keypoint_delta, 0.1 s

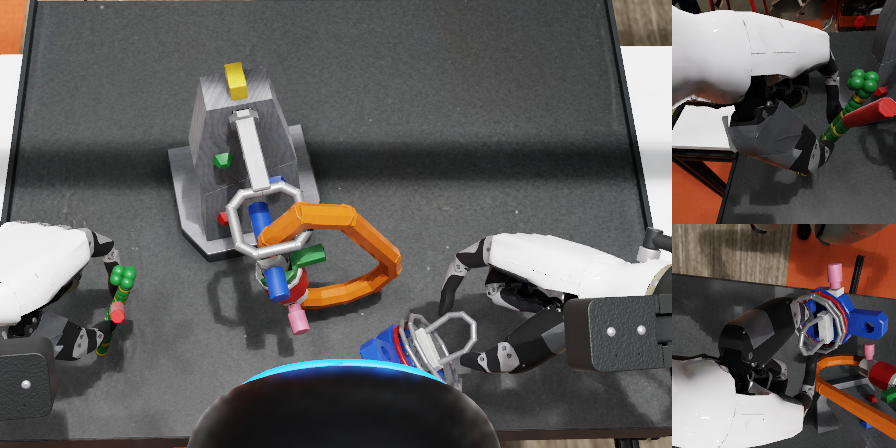R 114 698 231, -66 68 -31, -34 10 93, 35, tips 5 75 184, -5 127 180, -14 82 116, -32 84 115, -51 89 116. L -158 730 258, 53 84 -1, -18 10 -98, 18, tips -3 -81 182, -12 -118 178, -21 -81 116, -38 -83 114, -56 -87 113. Camera 861, 3 91 42, 100 -3 0

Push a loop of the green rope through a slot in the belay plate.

R503503499467475524487472478t500499500m500500500 L488503496536471502527477485t500500500i500500500
